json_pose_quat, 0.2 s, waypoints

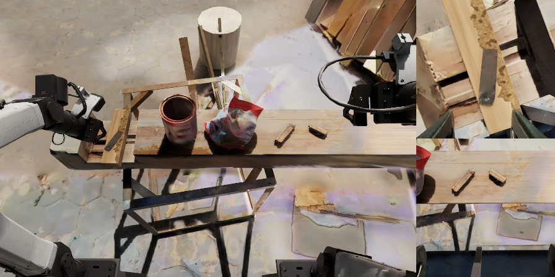R 272 -341 318, 46 -1 -89, 0 -100 1, 98. L 386 316 64, 38 -12 -91, -33 -94 -1, 45. Camera -10 -30 703, 50 1 -87, 0 -100 -1
{"right": {"position": [0.272, -0.341, 0.318], "rotation": [0.003, 0.972, 0.002, 0.236], "gripper": 0.098}, "left": {"position": [0.386, 0.316, 0.064], "rotation": [0.030, 0.965, -0.164, 0.204], "gripper": 0.045}}

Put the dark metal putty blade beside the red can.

{"left": {"position": [0.396, 0.309, 0.043], "rotation": [0.042, 0.960, -0.185, 0.205], "gripper": 0.044}}
